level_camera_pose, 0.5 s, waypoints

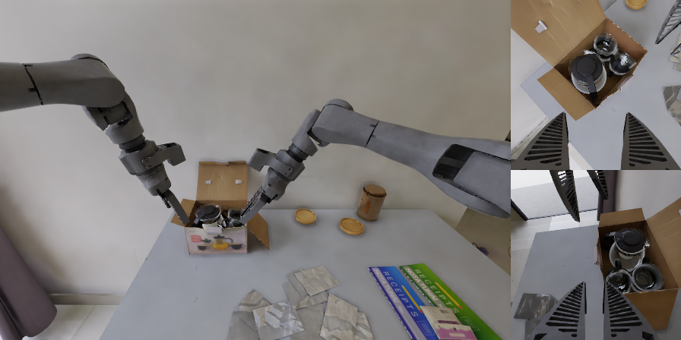R -32 414 505, -58 81 -6, 6 12 99, 31. L -242 402 509, 19 97 18, 70 0 -72, 98. Base. Camera 600, 0 45 89, 100 0 0
R492604376442581494506512599031 L439600377519597518570500428098 B500500500

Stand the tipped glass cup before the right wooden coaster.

L440600377519597518570500428099 B525505500
